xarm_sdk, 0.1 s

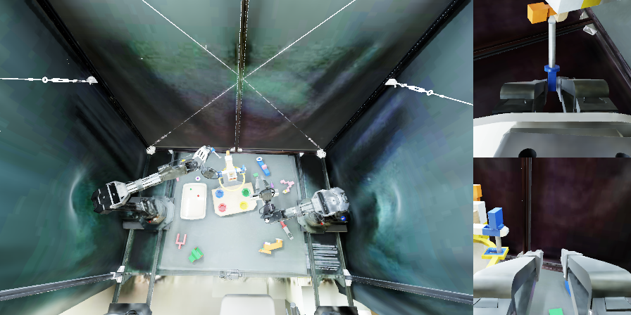R 157 -127 222, 98 18 -1, 18 -98 7, 17. L 292 145 287, 71 -49 -51, -28 47 -84, 9. Camera -218 19 1240, 44 -2 -90, 1 -100 2
right.set_servo_cartesian([156.6, -127.1, 222.1, 99.8, -85.9, 90.9])
right.set_gripper_position(233)
left.set_servo_cartesian([292.4, 145.3, 286.8, -121.2, 11.1, -131.4])
left.set_gripper_position(118)

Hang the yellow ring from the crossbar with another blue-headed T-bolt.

right.set_servo_cartesian([157.7, -128.1, 223.5, 102.2, -86.0, 88.5])
right.set_gripper_position(235)
left.set_servo_cartesian([275.5, 139.3, 298.2, -117.7, 18.1, -138.9])
left.set_gripper_position(0)
